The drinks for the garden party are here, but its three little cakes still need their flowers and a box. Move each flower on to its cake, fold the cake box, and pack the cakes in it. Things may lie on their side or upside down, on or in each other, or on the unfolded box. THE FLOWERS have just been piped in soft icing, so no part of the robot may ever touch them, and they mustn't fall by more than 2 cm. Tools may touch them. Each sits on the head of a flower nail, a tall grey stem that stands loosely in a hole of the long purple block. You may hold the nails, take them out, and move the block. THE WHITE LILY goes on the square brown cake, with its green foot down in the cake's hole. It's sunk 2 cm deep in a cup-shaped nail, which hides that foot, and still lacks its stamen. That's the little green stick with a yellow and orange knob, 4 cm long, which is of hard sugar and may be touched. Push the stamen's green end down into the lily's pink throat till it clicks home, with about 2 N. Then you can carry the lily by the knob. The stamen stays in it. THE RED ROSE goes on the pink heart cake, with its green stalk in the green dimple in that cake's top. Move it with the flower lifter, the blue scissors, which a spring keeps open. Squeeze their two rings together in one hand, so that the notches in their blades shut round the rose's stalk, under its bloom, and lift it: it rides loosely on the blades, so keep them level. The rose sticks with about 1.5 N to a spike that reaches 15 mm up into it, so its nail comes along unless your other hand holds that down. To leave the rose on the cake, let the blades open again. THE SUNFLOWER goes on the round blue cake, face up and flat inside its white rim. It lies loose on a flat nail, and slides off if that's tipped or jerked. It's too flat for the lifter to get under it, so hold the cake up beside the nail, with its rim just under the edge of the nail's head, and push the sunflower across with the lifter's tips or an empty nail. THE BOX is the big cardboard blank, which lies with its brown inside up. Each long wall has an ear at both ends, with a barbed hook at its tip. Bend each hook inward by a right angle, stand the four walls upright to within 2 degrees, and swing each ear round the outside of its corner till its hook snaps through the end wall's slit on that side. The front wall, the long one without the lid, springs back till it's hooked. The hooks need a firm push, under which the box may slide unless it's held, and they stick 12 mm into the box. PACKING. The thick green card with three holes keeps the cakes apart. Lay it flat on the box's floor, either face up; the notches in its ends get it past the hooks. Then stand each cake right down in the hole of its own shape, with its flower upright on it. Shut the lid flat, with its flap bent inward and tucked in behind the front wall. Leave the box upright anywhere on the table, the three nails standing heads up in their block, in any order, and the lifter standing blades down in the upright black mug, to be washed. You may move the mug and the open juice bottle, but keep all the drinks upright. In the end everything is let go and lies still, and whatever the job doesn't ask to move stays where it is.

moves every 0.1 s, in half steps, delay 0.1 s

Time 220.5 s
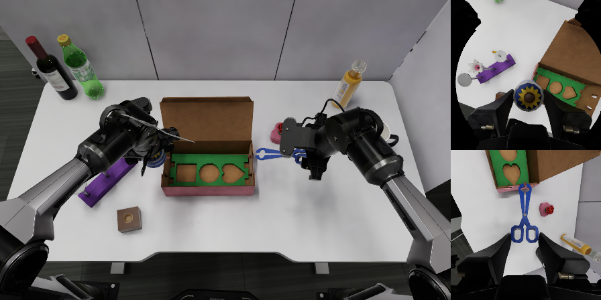C563 R551662330496597526517475595051 L460669334491596525593499537058

R574484513503502484500 L554496503502520501500
R575484512503502484500 L554500503502520501500
R580484513502502481500 L562502503500522500500
R591482514503502480500 L570504505500526500500
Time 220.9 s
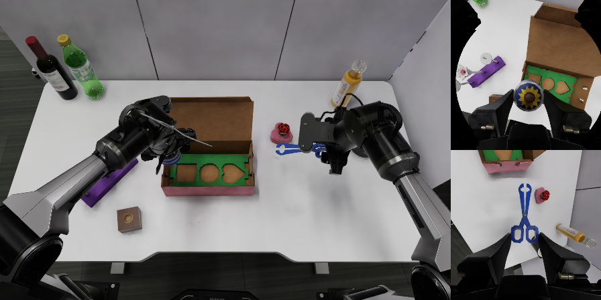C563 R563660332504596528516472595051 L469669335493596527596499526058

R574484510503502484500 L557502502500520500500
R575484512501502483500 L557510499500522500500
R581482514499504482500 L558516501499524502500
R593482515499504479500 L567522503499528502500
